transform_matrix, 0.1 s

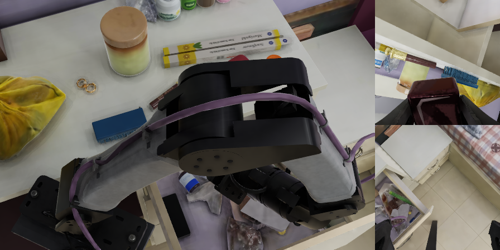R 283 -275 315, 48 0 -88, -1 -100 -1, 90. L 188 86 49, 36 80 -47, -92 22 -33, 40. Camera -116 5 716, 44 18 -88, 40 -92 1
right matrix: 0.878 -0.014 0.479 0.283 -0.017 -1.000 0.003 -0.275 0.479 -0.011 -0.878 0.315; gripper: 0.090
left matrix: 0.160 -0.918 0.362 0.188 -0.552 0.220 0.804 0.086 -0.818 -0.329 -0.472 0.049; gripper: 0.040

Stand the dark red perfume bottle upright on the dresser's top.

right matrix: 0.878 -0.013 0.479 0.283 -0.017 -1.000 0.005 -0.275 0.479 -0.013 -0.878 0.315
left matrix: 0.023 -0.882 0.471 0.206 -0.369 0.431 0.824 0.110 -0.929 -0.192 -0.315 0.052; gripper: 0.034
